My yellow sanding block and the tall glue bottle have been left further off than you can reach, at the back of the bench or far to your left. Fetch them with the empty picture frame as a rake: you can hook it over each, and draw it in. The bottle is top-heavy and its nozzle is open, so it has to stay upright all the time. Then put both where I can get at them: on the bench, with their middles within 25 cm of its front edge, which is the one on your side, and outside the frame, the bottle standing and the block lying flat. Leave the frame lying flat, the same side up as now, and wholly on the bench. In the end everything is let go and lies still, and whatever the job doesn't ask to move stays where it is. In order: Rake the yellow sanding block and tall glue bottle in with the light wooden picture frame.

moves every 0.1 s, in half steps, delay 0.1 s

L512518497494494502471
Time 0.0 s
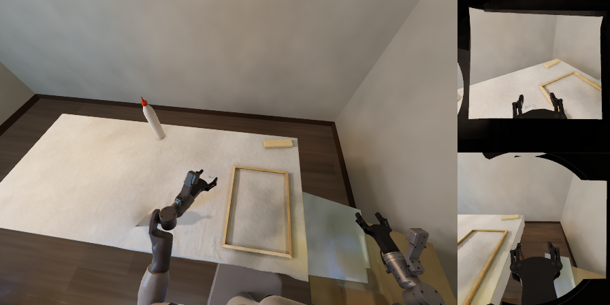C557 R637683299499526597600504500073e591711188 L479689344550529582585501448072e434704219

L524536496490490503472
L539546487488490503482
L541552485486486503500
L544554479484486503500
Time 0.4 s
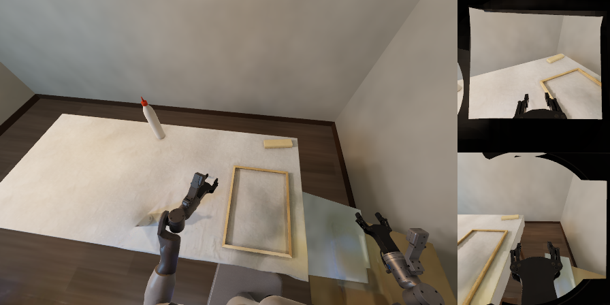C557 R637683299499526597600504500072e591711188 L483697343541536584590501456045e438706218

L546552474484486503500
L542548469484486503500
L543548465484486503500e549516484
L541546463484484503500e549512482
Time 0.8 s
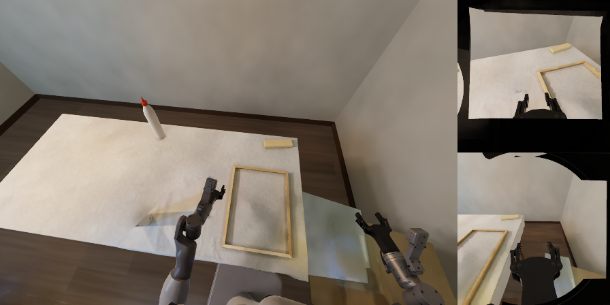C557 R637683299499526597600504500072e591711188 L489708337529548583594500467045e449710215

L541546457484486503500
L528526472490494501500
L522520474492494501500
L516522471490490503500
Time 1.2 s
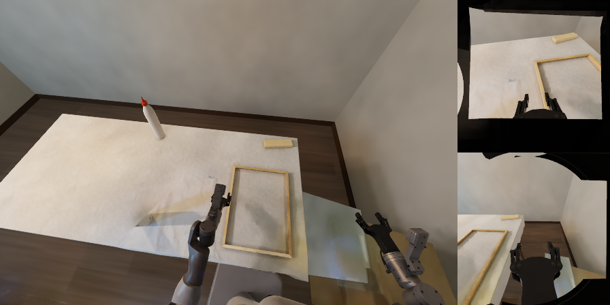C557 R637683299499526597600504500072e591711188 L495715331520556581597500476045e458712212

L525526466490492501500
L517514481494496500500e499498492
L513512483494498498500e488498499
L505508486496496502500
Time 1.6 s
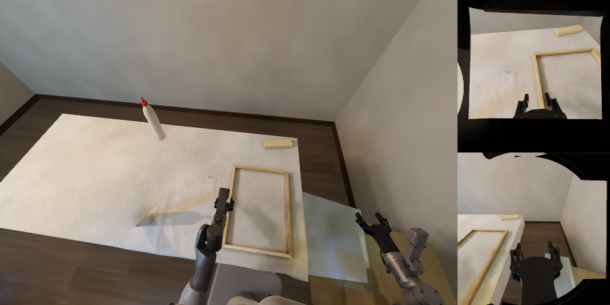C557 R637683299499526597600504500072e591711188 L498720326515561578598499481045e463713209

L511510483
L511510485496498500500
L507510485496496500500
L509508487496496500500e486498503
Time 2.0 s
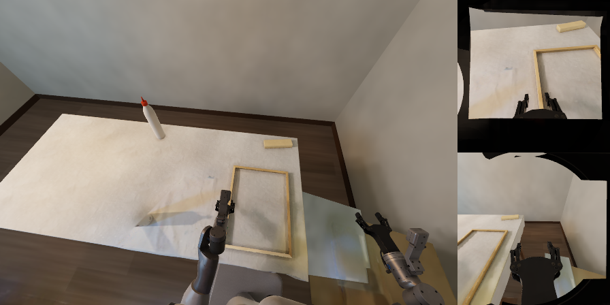C557 R637683299499526597600504500072e591711188 L499721323513563577599500484045e463712207

L509508487e476498506
L503504492500498504500
L504504494
L504502498e494500504
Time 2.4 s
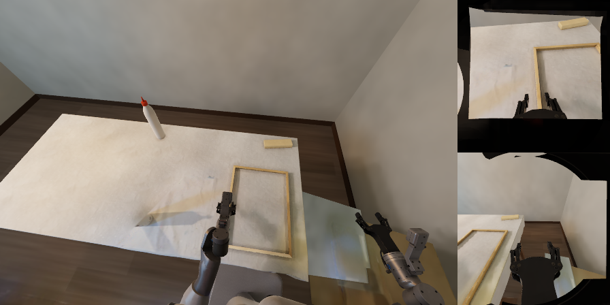C557 R637683299499526597600504500072e591711188 L499723321510564576599501486045e462712207

Le492500505
hold
hold
hold
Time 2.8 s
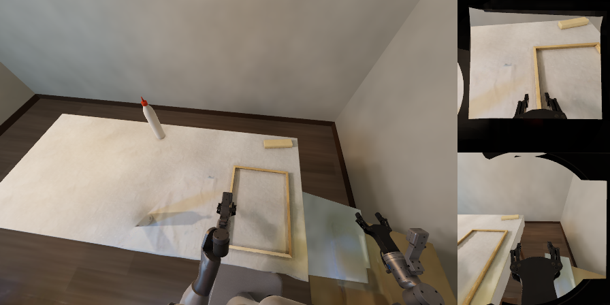C557 R637683299499526597600504500072e591711188 L500723321510564576599500487045e461712207

hold
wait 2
L502506498
L504510496
L502514494
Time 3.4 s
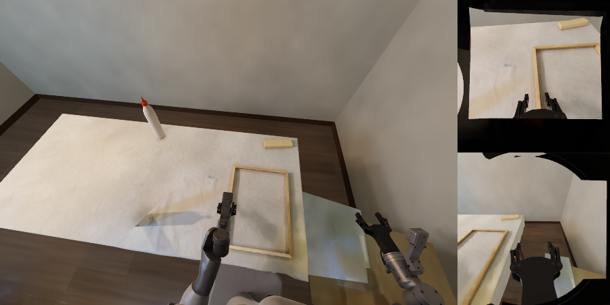C557 R637683299499526597600504500072e591711188 L500723321510564576599500486045e460712207

L501516492e462494507
L501516492e457494509
L500514494498502502500
L502514496
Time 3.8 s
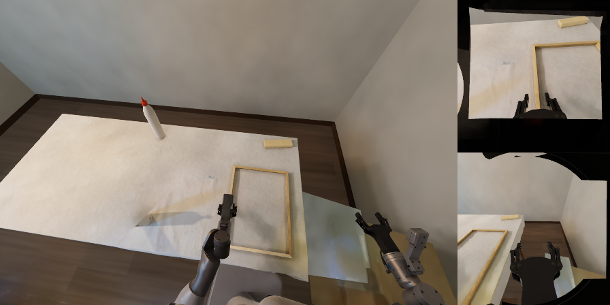C557 R637683299499526597600504500072e591711188 L501726320511564576599500486045e455711208

L500516498
L498514498e470494506
L500516498e467492509
L498514500
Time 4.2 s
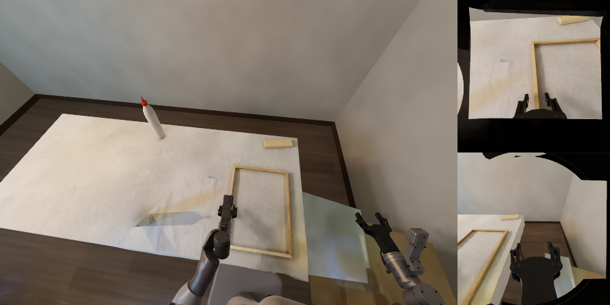C557 R637683299499526597600504500072e591711188 L501728319511564576599499486045e452710208

L500512498
L498514498
L498516498
L500514498e478494506
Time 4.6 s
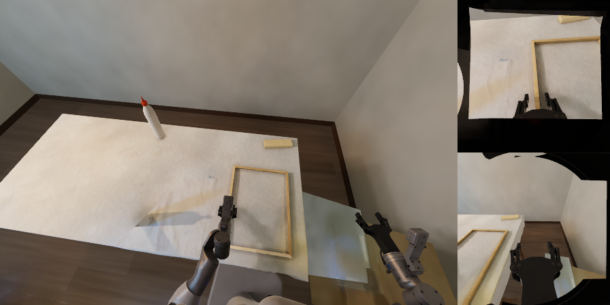C557 R637683299499526597600504500072e591711188 L501731320511564576599500486045e449710209

L500514498e477494508
L498514500
L498514500
L500514498
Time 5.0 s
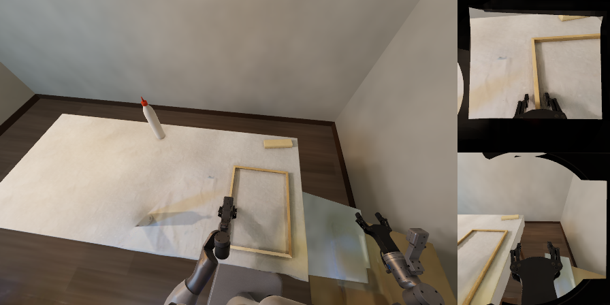C557 R637683299499526597600504500072e591711188 L501733320511564576599500486045e446709210

L500516498
L500516498
L498512496
L500500500500500500500
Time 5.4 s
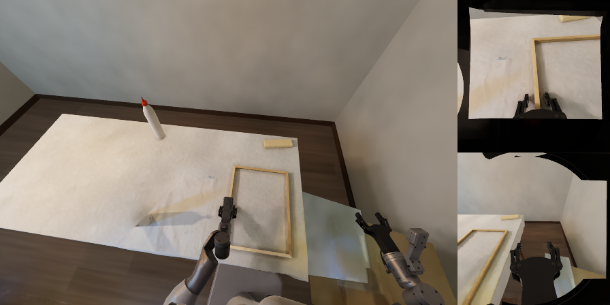C557 R637683299499526597600504500072e591711188 L501734320511563577599499486045e445709210

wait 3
L500500500
L500498500
L500498500500500500460
L500498500500500500460
L500498500500500500468
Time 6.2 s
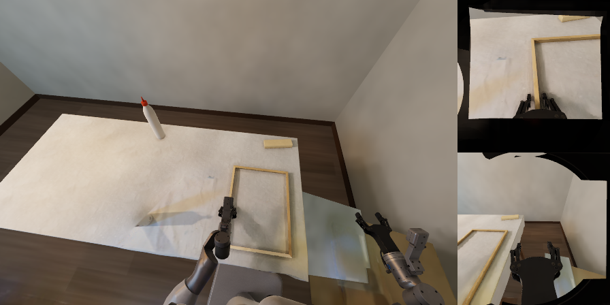C557 R637683299499526597600504500072e591711188 L501734320511563577599500486022e445709210

L498498500500500500488
L500498500500500500488
L500498500500500500488
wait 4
L505486518
L511474535
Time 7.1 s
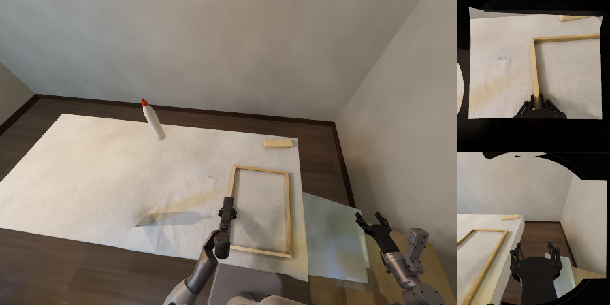C557 R637683299499526597600504500072e591711188 L501733320511564576599500485012e446709211

L514456555
L515448565
L515444569e534510582
L515444569e529502586
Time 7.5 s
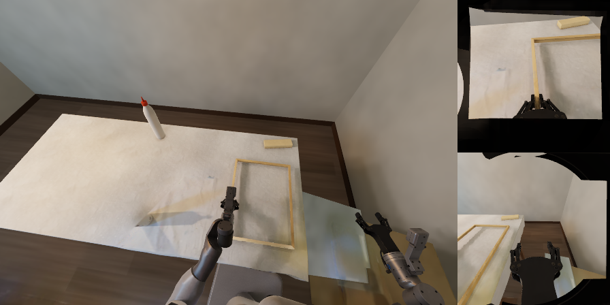C557 R637683299499526597600504500072e591711188 L504726330512564576599499485012e454712222

L519456569
L529470566502498500490
L537492561502496500490
L546504557502496500490e523486564
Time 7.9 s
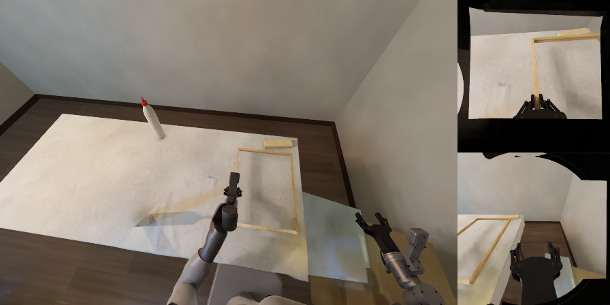C557 R637683299499526597600504500072e591711188 L508719343510563577599500487012e461712236

L546512555500496500490e517482565
L541510559
L539508561
L539508561500498500490
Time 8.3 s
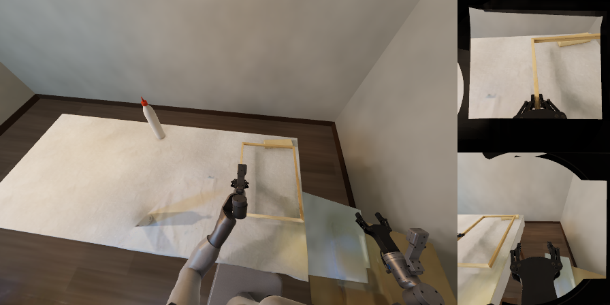C557 R637683299499526597600504500072e591711188 L517722354508563577599500489012e466709248

L533504566
L531500568e513466561
L525494570502502500490e507462564
L518492573
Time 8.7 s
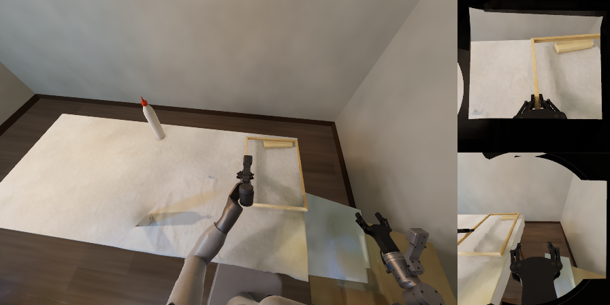C557 R637683299499526597600504500072e591711188 L524723367509564576599499490012e471703259

L511492567502504502490
L510492555
L508492546
L502494528
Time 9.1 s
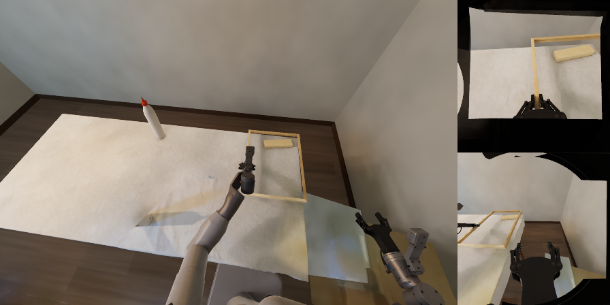C557 R637683299499526597600504500072e591711188 L527722379510563577599500487012e473697268

L506494522500502500490
L506496522
L504494524502502500490
L504494520
